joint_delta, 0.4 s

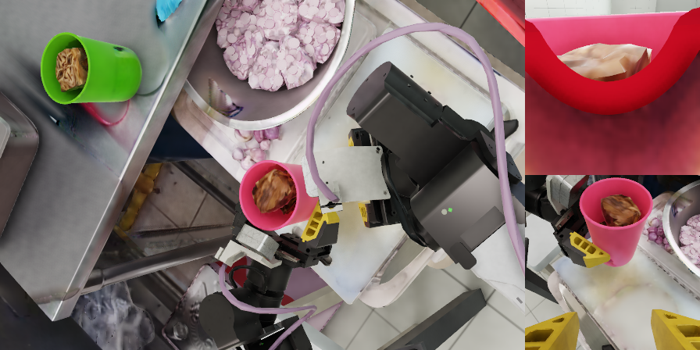R joints 23 83 82 -55 -43 -44, 273 8 274, 11 79 -61, 99 -15 -2, 47. L joints 9 68 10 55 50 1, 299 149 175, 76 -65 -4, -65 -76 2, 77. Camera 212 -288 960, 14 52 -85, -31 -79 -53

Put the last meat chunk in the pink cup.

R461446474397632504501 L619426654280297493459
